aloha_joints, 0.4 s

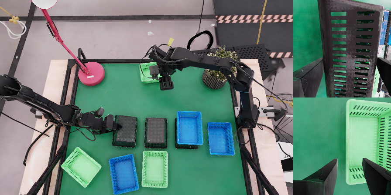R joints -25 117 98 -52 4 -36, 212 -40 115, 19 27 -94, 96 15 24, 30. L joints -16 67 10 19 -12 -98, -50 171 68, -1 -81 -59, -1 -59 81, 63. Camera -310 -11 1049, 40 4 -92, 2 -100 -3
[-0.274, 1.171, 0.180, 0.338, -0.208, -1.719, 0.80, -0.437, 2.049, 1.716, -0.907, 0.063, -0.623, 0.38]

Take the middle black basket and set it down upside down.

[-0.302, 1.275, 0.147, 0.474, -0.230, -1.740, 0.63, -0.437, 2.049, 1.716, -0.907, 0.063, -0.623, 0.40]
